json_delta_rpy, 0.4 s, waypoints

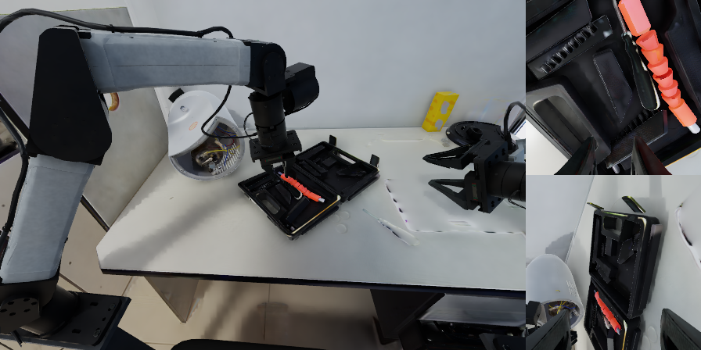R 270 -279 135, 76 49 -43, -24 -41 -88, 56. L 295 26 97, 8 -12 -99, 21 -97 14, 24. Camera -86 6 413, 76 12 -64, 11 -99 -6

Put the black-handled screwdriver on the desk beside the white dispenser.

{"right": {"position": {"x": -0.2, "y": 2.0, "z": 0.0}, "rotation": {"roll": -0.3, "pitch": 1.9, "yaw": 0.1}, "grip": 0.56}, "left": {"position": {"x": 3.9, "y": -17.7, "z": -10.0}, "rotation": {"roll": 2.3, "pitch": 1.5, "yaw": 14.9}, "grip": 0.24}}
